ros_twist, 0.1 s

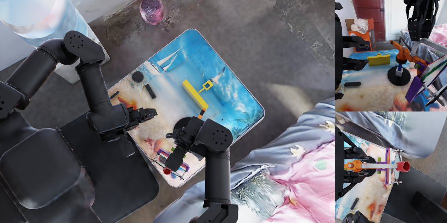R 370 -173 267, -17 -6 -98, -34 94 0, 31. L 352 -1 232, 80 -29 -53, -52 10 -85, 32. Camera 313 -153 1497, 7 9 -99, 78 -62 0

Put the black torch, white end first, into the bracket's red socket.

right_twist: {linear: {x: 0.021, y: -0.008, z: 0.058}, angular: {x: 0.00, y: 0.00, z: 0.00}}
right_gripper: {position: 0.032}
left_twist: {linear: {x: 0.014, y: 0.033, z: -0.057}, angular: {x: 0.10, y: 0.32, z: 0.02}}
left_gripper: {position: 0.037}
